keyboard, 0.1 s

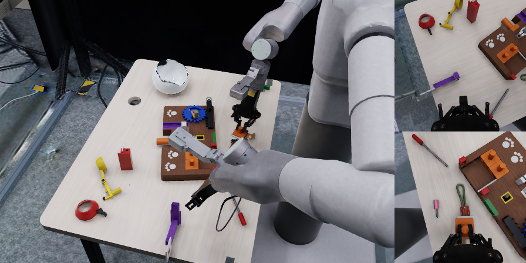R 142 911 890, -24 88 -42, -86 1 52, 13. L -3 835 574, -40 87 29, 56 -1 83, 0. Camera 984, 0 72 69, 100 0 0

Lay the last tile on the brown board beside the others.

R> a6 f2 s10 q4 x13
